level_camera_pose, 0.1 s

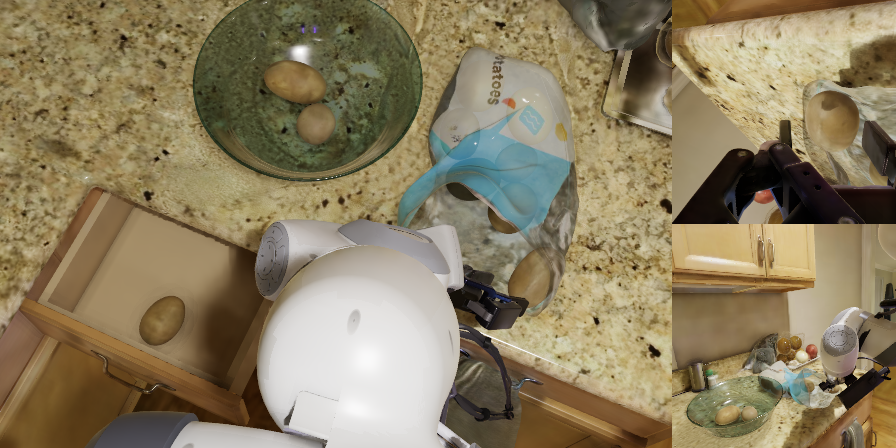R 196 942 305, 74 66 11, -53 48 70, 57. Camera 1010, 0 92 39, 100 0 0
R549736326574566511447548570057

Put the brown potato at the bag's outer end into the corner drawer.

R551737331577563510449551569057
